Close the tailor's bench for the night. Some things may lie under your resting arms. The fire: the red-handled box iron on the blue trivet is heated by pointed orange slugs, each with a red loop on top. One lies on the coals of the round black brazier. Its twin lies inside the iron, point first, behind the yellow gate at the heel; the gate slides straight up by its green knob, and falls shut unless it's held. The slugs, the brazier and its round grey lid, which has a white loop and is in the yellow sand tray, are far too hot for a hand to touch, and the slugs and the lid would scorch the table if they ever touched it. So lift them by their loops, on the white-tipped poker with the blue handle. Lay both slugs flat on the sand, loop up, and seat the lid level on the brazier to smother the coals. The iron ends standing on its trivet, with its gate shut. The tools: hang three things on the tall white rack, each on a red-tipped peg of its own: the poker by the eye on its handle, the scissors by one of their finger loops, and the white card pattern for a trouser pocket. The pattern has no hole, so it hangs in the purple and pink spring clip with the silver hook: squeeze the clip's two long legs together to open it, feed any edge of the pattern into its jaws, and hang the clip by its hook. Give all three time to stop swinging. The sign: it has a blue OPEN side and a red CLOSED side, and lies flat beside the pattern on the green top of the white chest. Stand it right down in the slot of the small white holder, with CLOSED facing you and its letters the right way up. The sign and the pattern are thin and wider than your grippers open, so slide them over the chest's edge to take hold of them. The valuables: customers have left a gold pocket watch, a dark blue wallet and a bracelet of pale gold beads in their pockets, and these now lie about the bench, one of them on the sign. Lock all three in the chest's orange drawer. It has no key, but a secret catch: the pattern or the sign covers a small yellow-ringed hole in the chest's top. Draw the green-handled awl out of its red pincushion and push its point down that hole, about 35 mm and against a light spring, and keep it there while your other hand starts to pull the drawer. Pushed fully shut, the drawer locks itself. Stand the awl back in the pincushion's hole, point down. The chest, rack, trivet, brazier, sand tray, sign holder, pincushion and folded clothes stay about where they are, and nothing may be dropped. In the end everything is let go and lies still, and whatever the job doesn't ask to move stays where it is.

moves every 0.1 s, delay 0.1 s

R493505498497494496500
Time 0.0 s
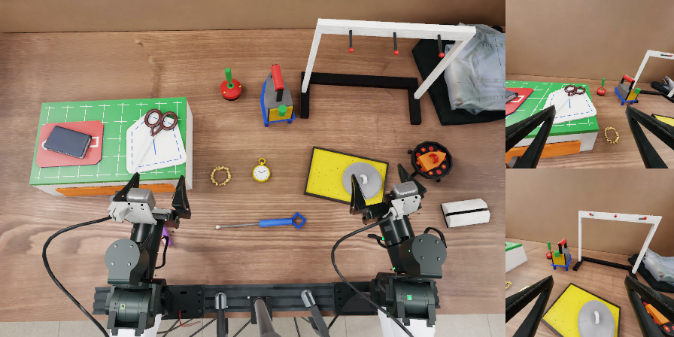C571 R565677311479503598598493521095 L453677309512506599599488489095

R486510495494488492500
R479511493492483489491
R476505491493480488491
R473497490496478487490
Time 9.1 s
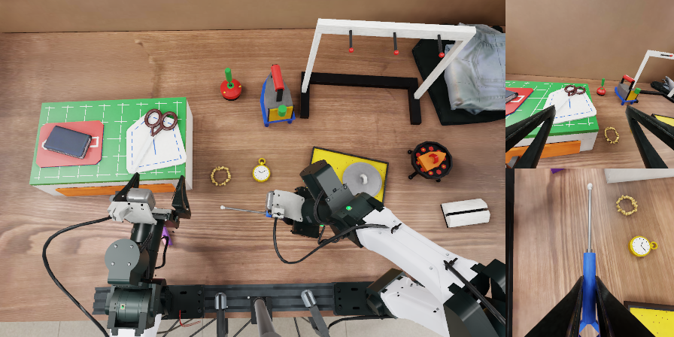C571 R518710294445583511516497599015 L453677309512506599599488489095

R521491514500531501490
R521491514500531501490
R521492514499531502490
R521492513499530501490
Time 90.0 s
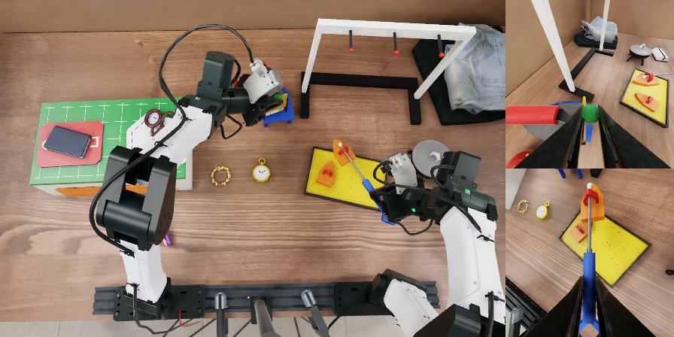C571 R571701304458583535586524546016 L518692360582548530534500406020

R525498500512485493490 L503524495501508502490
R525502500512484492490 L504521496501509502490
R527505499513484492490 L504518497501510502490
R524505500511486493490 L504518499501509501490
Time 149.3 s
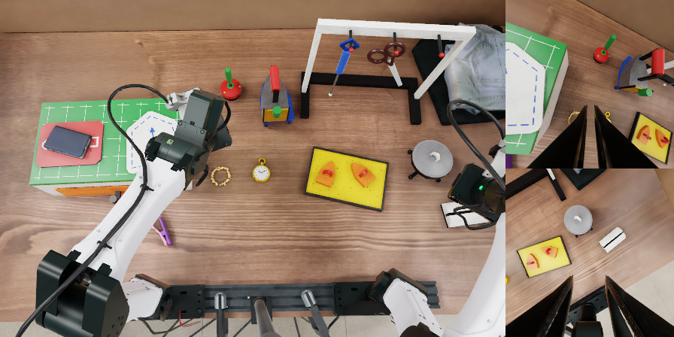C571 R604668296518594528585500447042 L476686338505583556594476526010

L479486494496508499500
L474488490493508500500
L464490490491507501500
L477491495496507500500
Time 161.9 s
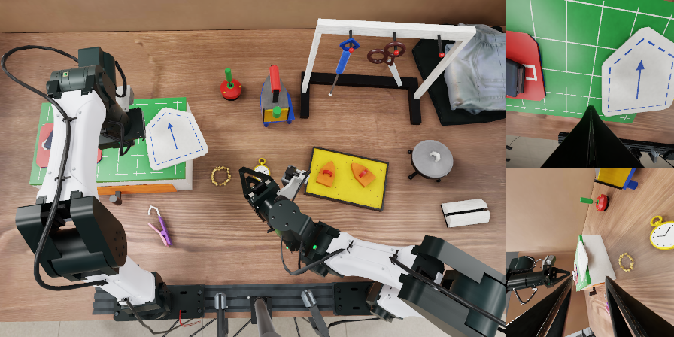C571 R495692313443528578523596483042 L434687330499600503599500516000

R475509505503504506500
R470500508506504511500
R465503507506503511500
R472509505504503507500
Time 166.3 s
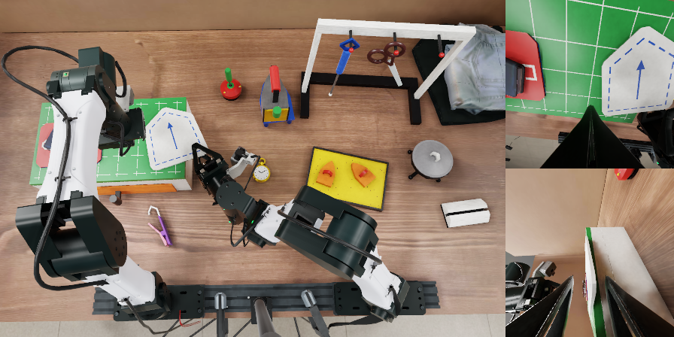C571 R468698331444509582505600492042 L434687330499600503599500516000

hold
hold
hold
hold
R500500500501500500467
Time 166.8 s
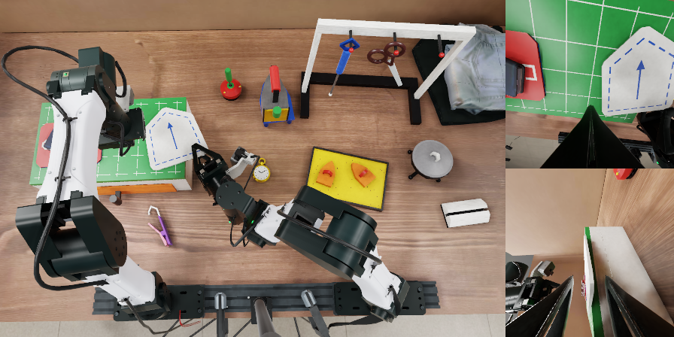C571 R468698331444510582506600492042 L434687330499600503599500516000

R500500500501500500467
R500500500500500501485
R500498500
R500498500
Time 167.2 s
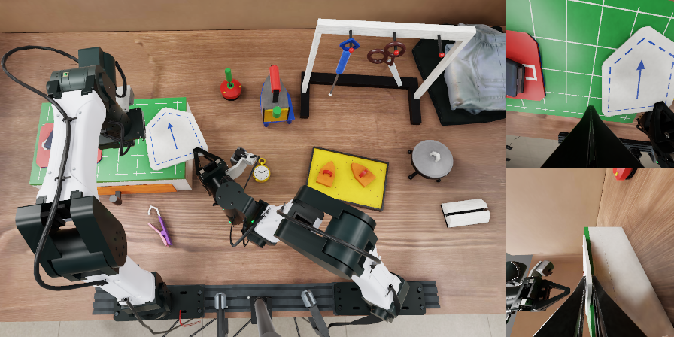C571 R468699331444510582506599492009 L434687330499600503599500516000

R500498500
R500494500
R499490500
R499485499500500500500
R499481499
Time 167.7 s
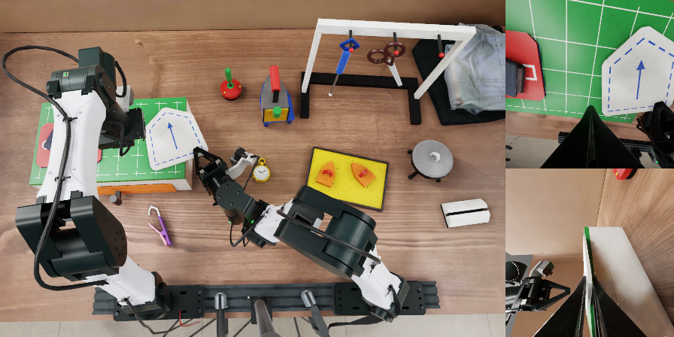C571 R468699331444510582507599492009 L434687330499600503599500516000

R499479499501500502492
R499481499501500502492
R500488499
R501496498
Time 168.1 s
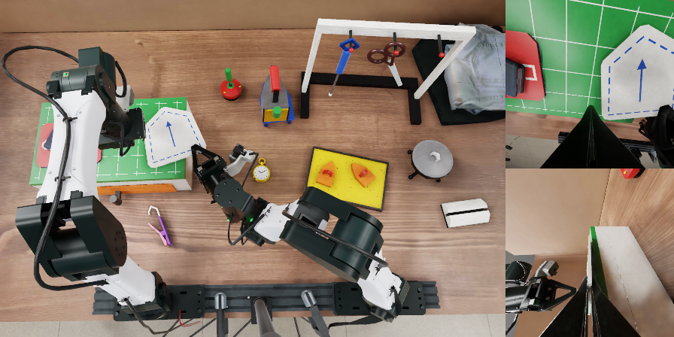C571 R467695332444509582505600493004 L434687330499600503599500516000

R501495498
R501495498
R501496498
R501497498
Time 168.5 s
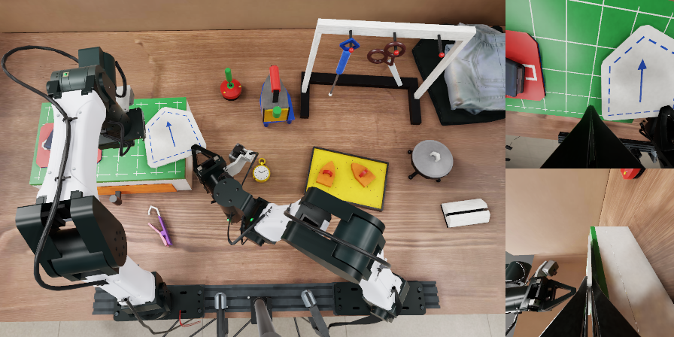C571 R467694332444510582506599492004 L434687330499600503599500516000

R501497499
R501498499
R501498499
R501498499
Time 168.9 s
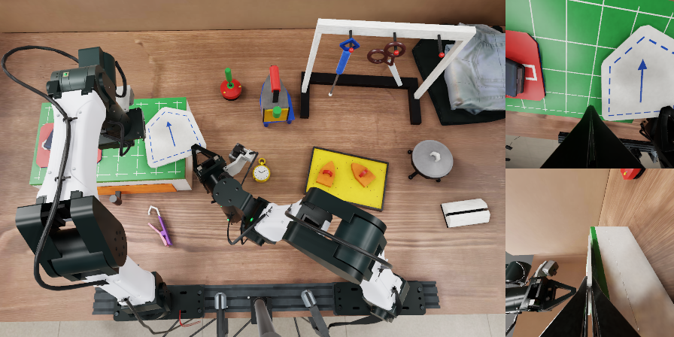C571 R467694332444511582507599492004 L434687330499600503599500516000

R501498499
R502499499
hold
hold
hold
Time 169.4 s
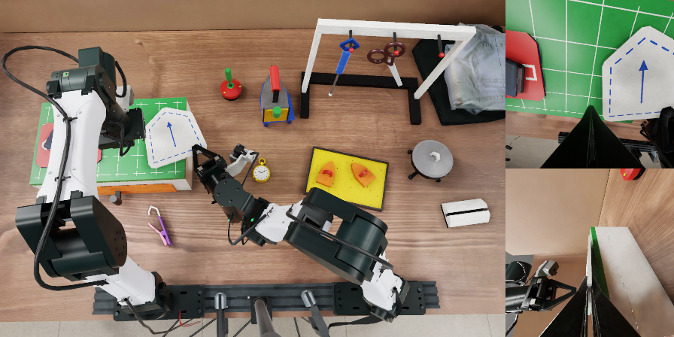C571 R468694331444511582507599492004 L434687330499600503599500516000

hold
R501485499501499501498
R503472498
R512467490503497502498
R521470482506495502498
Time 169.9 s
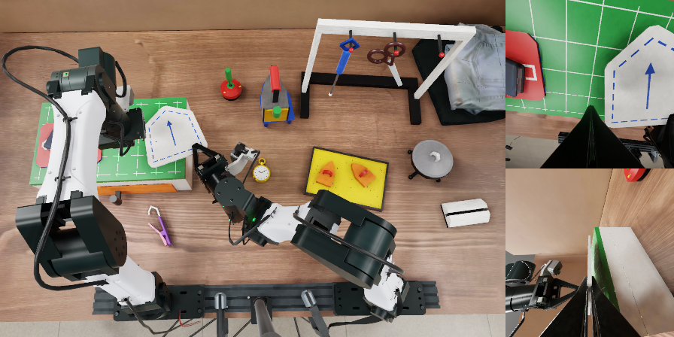C571 R469689330443510582506600492004 L434687330499600503599500516000

R528481478506493500498
R518493485504495498498
R518491486505494499498
R522488483507493500498
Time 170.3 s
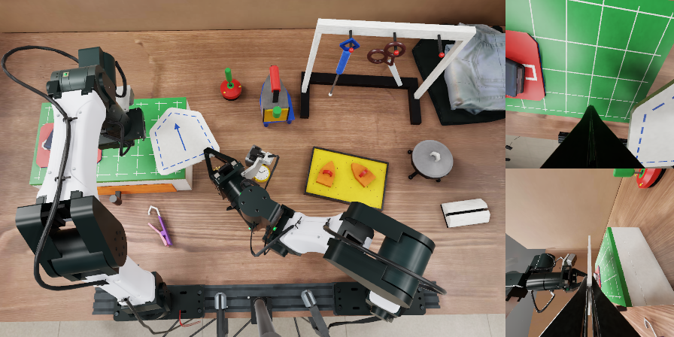C571 R477681324439504579504600498004 L434687330499600503599500516000

R529485479508492499498
R520488485506493499498
R519487484506492499498
R521487482507491499498
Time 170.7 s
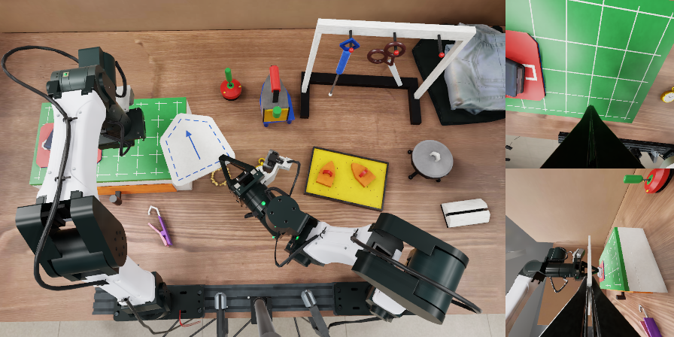C571 R485676318434498575502600505004 L434687330499600503599500516000

R526483478509490500498
R518486483508491500498
R517487483508490499498
R519486481508489499498
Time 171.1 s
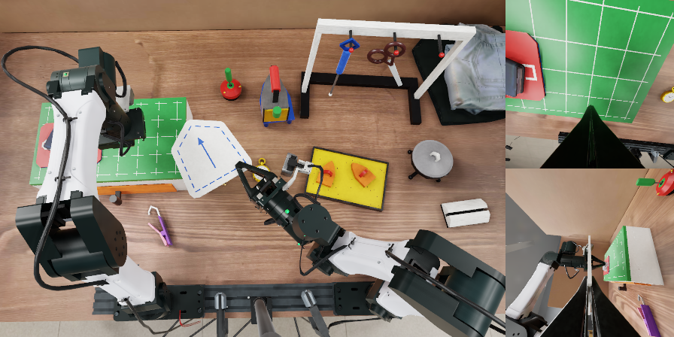C571 R494670312428491569499599513004 L434687330499600503599500516000

R524481478510488499498
R515487482507489499498
R513488482508488498498
R515488481508486497498
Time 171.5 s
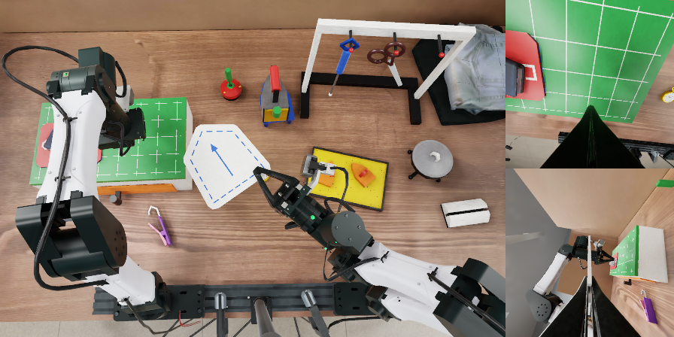C571 R503662306423482561495597523004 L434687330499600503599500516000

R519483479510486498498
R517477477512483499498
R515477477512481498498
R509485481509482497498
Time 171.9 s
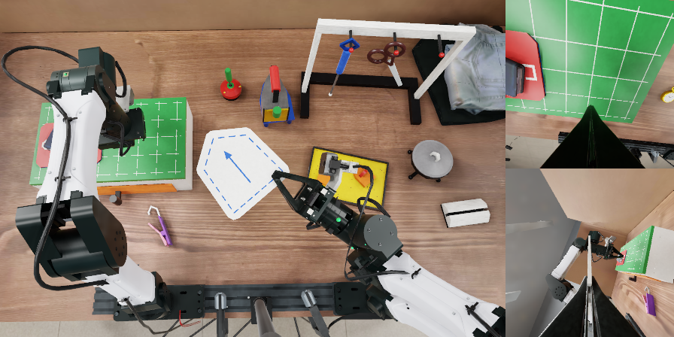C571 R512652301418473550490593534004 L434687330499600503599500516000

R505482482509479498498
R504476486510478498498
R500480490506482499498 L503500486503498501518
R496489494502487498498 L507499472507495502518
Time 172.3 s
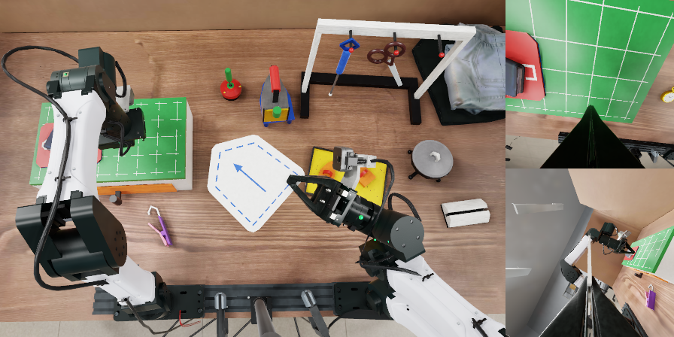C571 R516645297411467532484587546004 L434688329499600502599500516003

R495497497498492498498 L509493464510493503512
R496496502498496499498 L509488465514492503519
R498494505 L508495466514491504518
R498493506 L509503465512492504508
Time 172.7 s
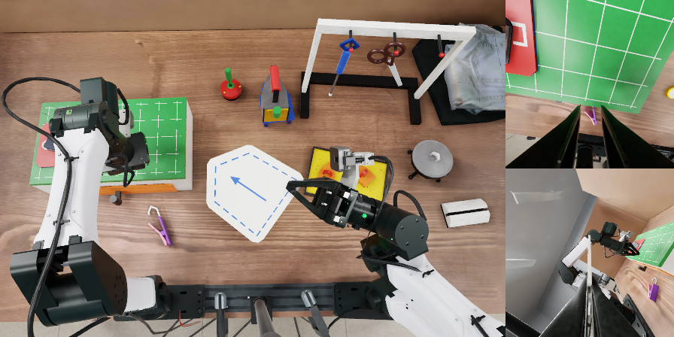C571 R515644294408468524482587546004 L436690316498600510597500523031

R499495507 L508508466511492504515
R499498505 L506511468511492504515
R500500504 L506513469510492504507
L505517471510492504500
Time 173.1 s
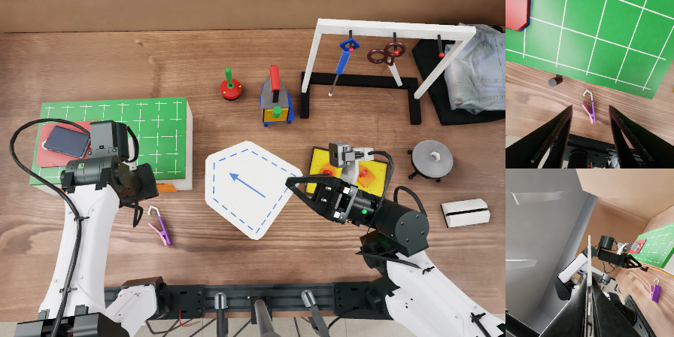C571 R515643295408468524481588544004 L439695303494598519595500530049

L504518475510492503500
L503517479508493503500
L502512484507494503500
L500511493506495503500
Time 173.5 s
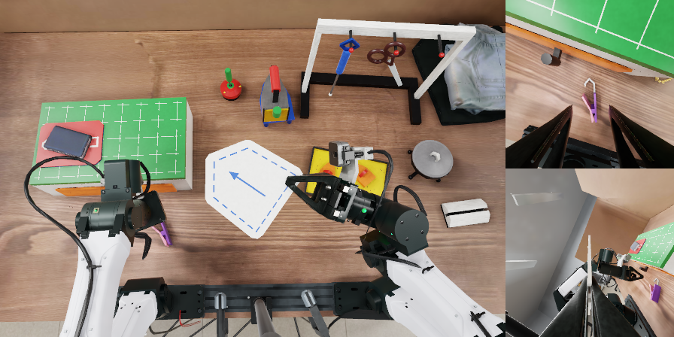C571 R515643296408469524481588544004 L441702293491596525593500536049

L499510499505496502500
L499510501504498502500
L500508501504499502500
L500505502504499502500
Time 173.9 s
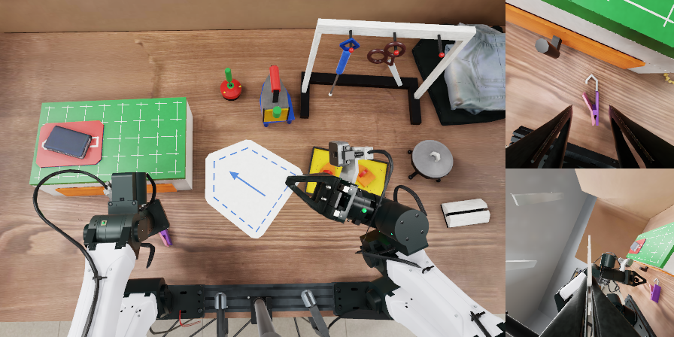C571 R515643296408469524482588544004 L441707291489596527592500539049

L499504502504499502500
L499504503504499502500
L499504503504500502500
L500502503503500502500
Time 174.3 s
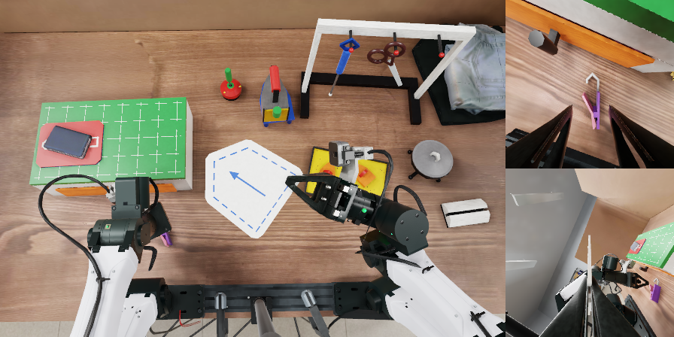C571 R515643296408469524482588544004 L441710290488596527592500540049

L500500503503500502500
L499498504503500502500
L499497504503500501500
L499496505504500501500
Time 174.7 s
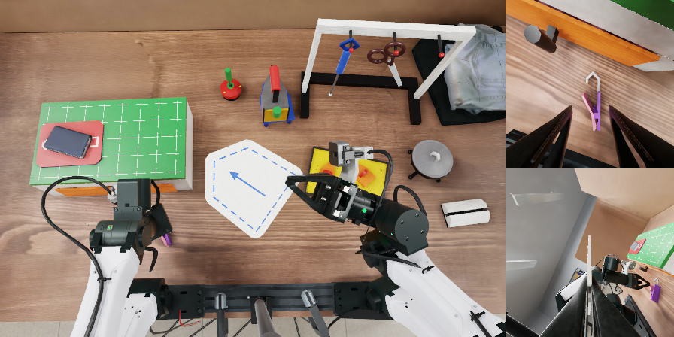C571 R515643296408469524482588544004 L441711290488596527592500540049

L499496505504500501500
L500496505504501501500
L499497503
L499499502
hold
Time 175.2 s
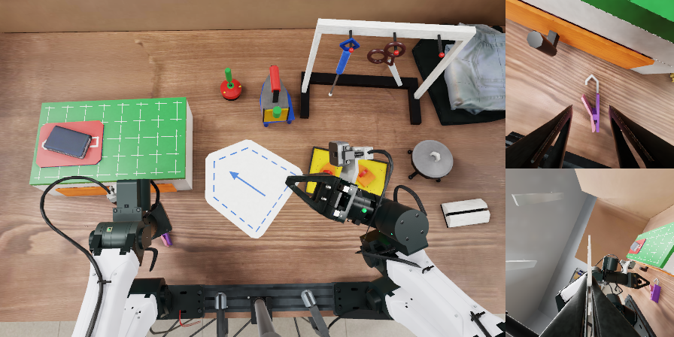C571 R515643296408469524482588544004 L441711291488595530592499540049

hold
hold
L500510501
L500519501500500501500
L500522498
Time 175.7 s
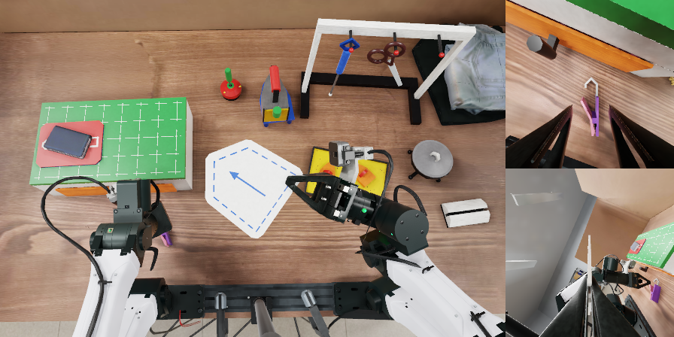C571 R515643296408469524482588544004 L441712292487594533591498540049

L501520497
L501518497
L501516497
L500513497
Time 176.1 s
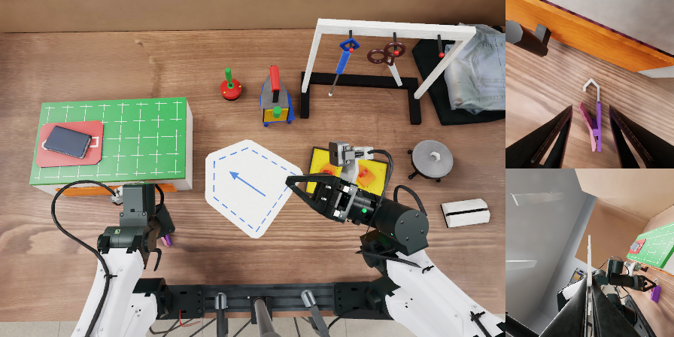C571 R515643296408469524481588544004 L441718292487593533592499540049

L500511498
L501510499
L500510498
L500510497
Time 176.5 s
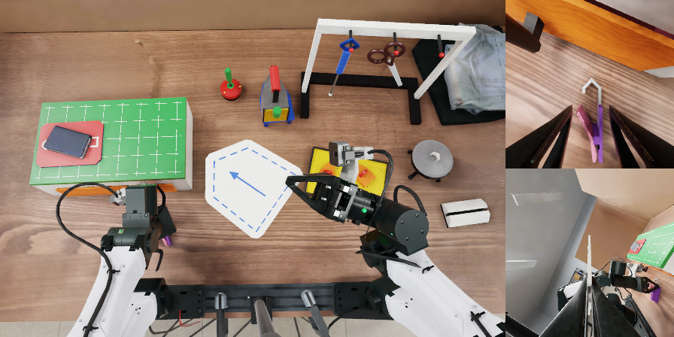C571 R515643296408469524481588544004 L441721292486594533592499540049

L500508498
L500506498
L501504498
L500502498
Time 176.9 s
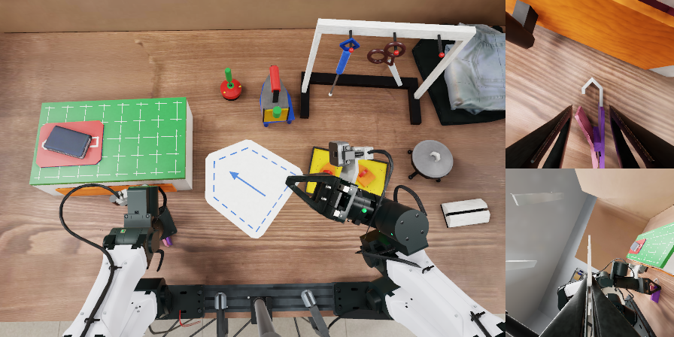C571 R515643296408469524481588544004 L441724292486594532592500540049

L500502499
hold
hold
hold
hold
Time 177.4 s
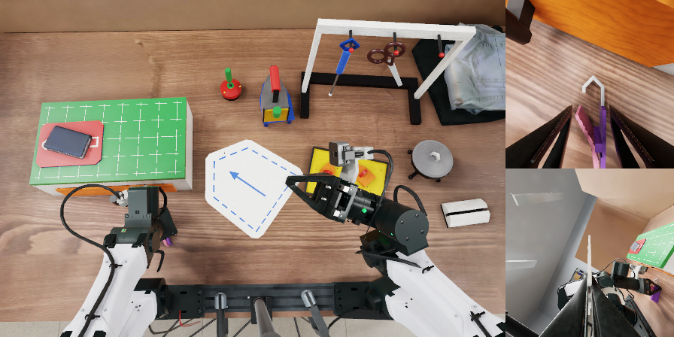C571 R515643296408469524481588544004 L441724292486594530592500540049

hold
hold
L500499500500499500460
L500499500500499500460
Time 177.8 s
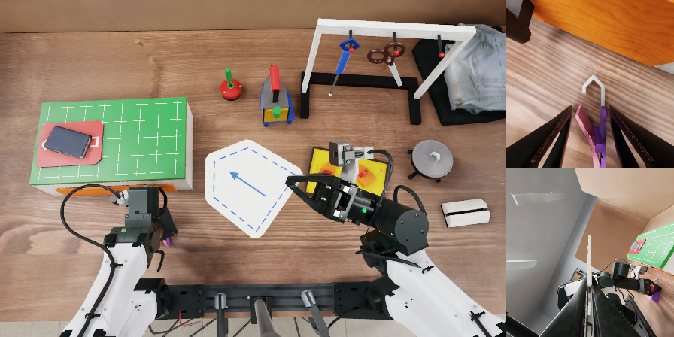C571 R515643296408469524481588544004 L441724291486594530592500540039

L500499500500499500472
L501499500500500500485
L501499500500500500486
L500499500500500500486
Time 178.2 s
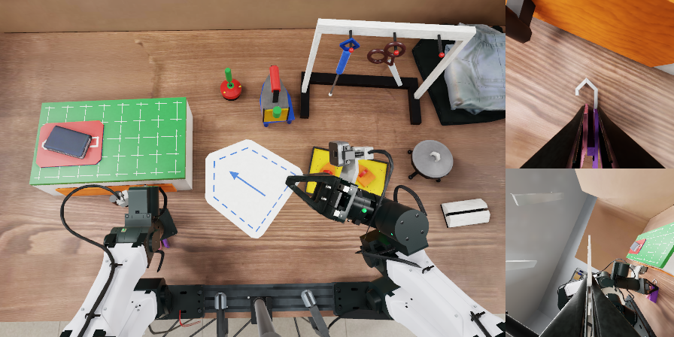C571 R515643296408469524481588544004 L441724291486594530591500541015

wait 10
L500499502
hold
hold
hold
hold
L500489507503500500490
L500479512506500500490
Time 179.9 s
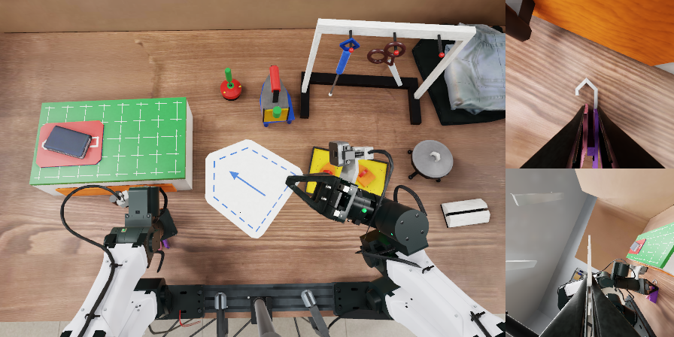C571 R515643296408469524481588544004 L441724291486595530591500541015

L502464513507502496490
L504455510507505492490
L511460510508510486490
L518467512509515482490
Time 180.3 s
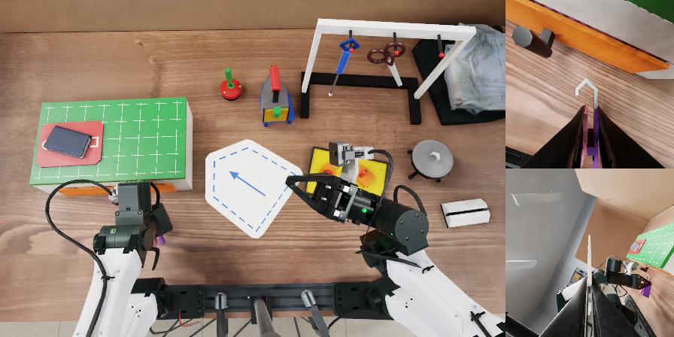C571 R515643296408469524481588544004 L441713293489593534591496540015

L526471512507519479490
L532468513508521477490
L539460519509522476490
L545456520509522476490
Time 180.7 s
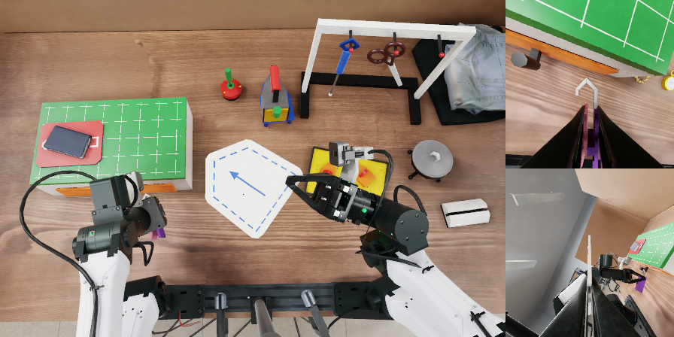C571 R515643296408469524481588544004 L445703296511591541593477528015

L549453522508522475490
L551450523507521475490
L555448525507522475490
L558447525506521475490
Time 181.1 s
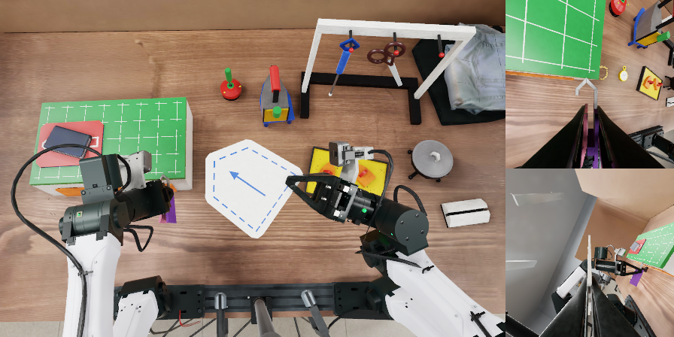C571 R515643296408469524481588544004 L457689304537583541589456509015

L560448525505520476490
L561448525504519476490
L561449524502518476490
L560450525501518476490
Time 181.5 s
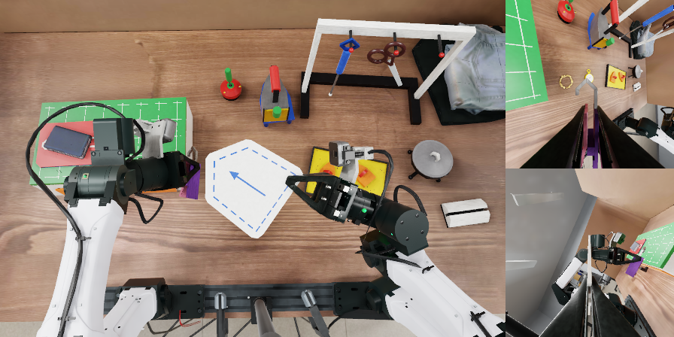C571 R515643296408469524481588544004 L474674314560572535579439488015

L560450524501518477490
L560450523501518477490
L560449519500519478490
L560448516499519478490
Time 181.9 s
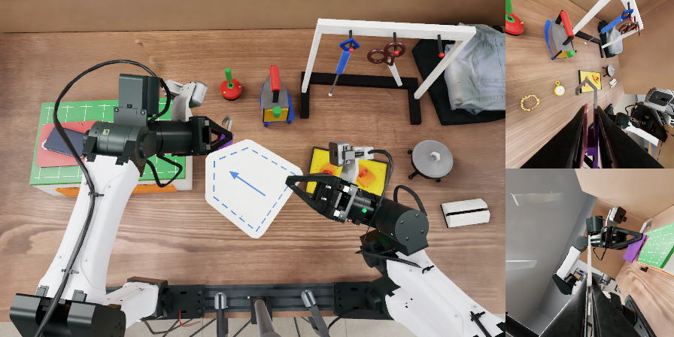C571 R515643296408469524481588544004 L492660324578558525563427473015

L559447512499520479490
L558445508498521479490
L555442500498522480490
L552441492497522480490
